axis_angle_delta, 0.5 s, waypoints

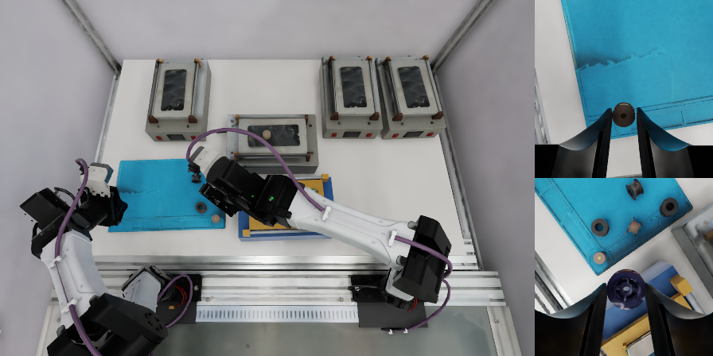R 222 130 160, 36 58 -73, 84 -54 -1, 38. L 213 428 93, 68 -8 -73, -14 -99 -2, 22. Camera 20 24 844, 34 0 -94, 0 -100 0

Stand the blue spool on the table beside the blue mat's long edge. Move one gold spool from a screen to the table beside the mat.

right position: -6.4 8.4 -4.4; rotation: 0.10 -0.11 0.99 13.2; gripper: 0.0
left position: -6.3 0.4 -1.9; rotation: -0.10 -0.18 -0.98 7.6; gripper: 0.0
